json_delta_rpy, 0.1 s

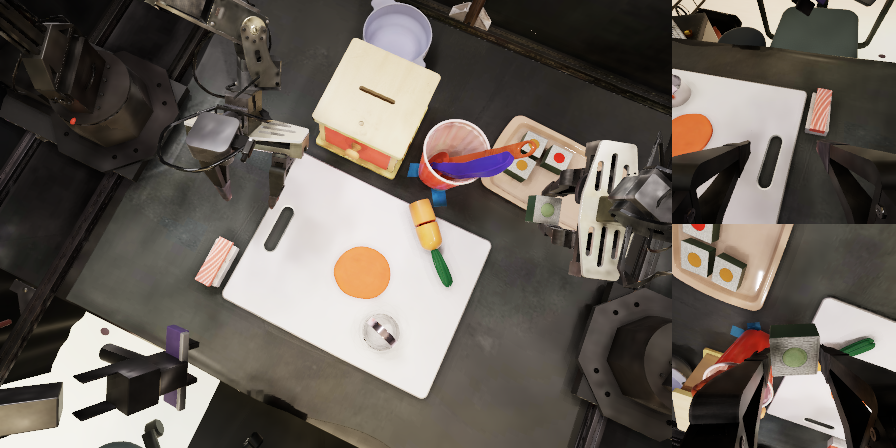R 101 -208 155, 17 17 -97, -93 -30 -21, 36. L -50 163 128, -70 -22 -68, -24 97 -6, 57. Camera -137 -9 707, 18 8 -98, 43 -90 0

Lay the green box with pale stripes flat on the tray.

{"right": {"position": {"x": 8.5, "y": -3.5, "z": -4.7}, "rotation": {"roll": -0.5, "pitch": 1.1, "yaw": -1.9}, "grip": 0.00}, "left": {"position": {"x": -6.3, "y": 4.8, "z": -5.8}, "rotation": {"roll": 0.4, "pitch": -0.8, "yaw": -1.8}, "grip": 1.00}}
